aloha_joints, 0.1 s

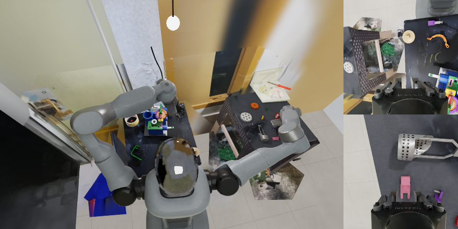R joints -116 -28 25 58 19 24 -50, 337 -779 33, -7 -21 -97, 100 0 -7, 39. L joints 103 70 -89 -98 -42 -21 60, 393 -72 331, 9 -31 -95, -8 94 -32, 22. Camera -173 16 1247, 54 -3 -84, -8 -100 -2
[1.794, 1.229, -1.546, -1.719, -0.729, -0.359, 1.045, 0.21, -2.026, -0.496, 0.437, 1.018, 0.339, 0.413, -0.881, 0.38]

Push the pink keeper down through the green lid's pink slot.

[1.794, 1.229, -1.546, -1.719, -0.729, -0.359, 1.045, 0.21, -2.046, -0.492, 0.445, 1.013, 0.340, 0.415, -0.870, 0.38]
